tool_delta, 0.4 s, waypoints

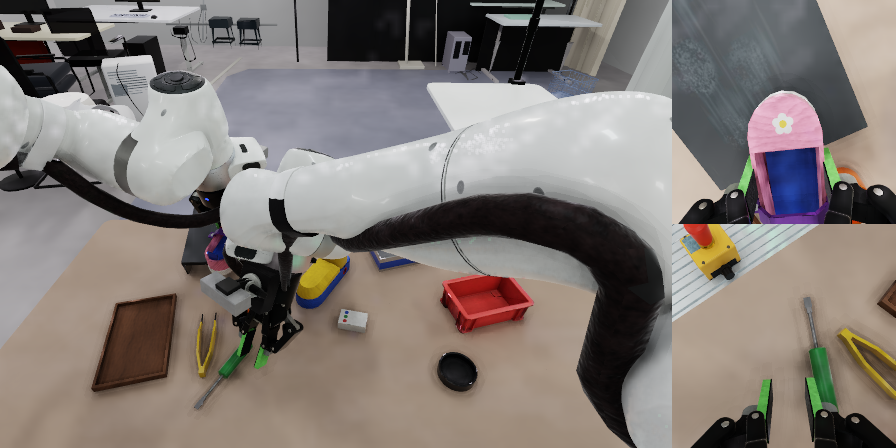R -132 551 357, -30 87 -39, -82 -2 57, 34. L -201 481 598, 2 96 29, 96 7 -28, 57. Camera 599, 1 61 79, 100 -1 0

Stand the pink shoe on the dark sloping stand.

R514539509510502488501 L543419514505508465459
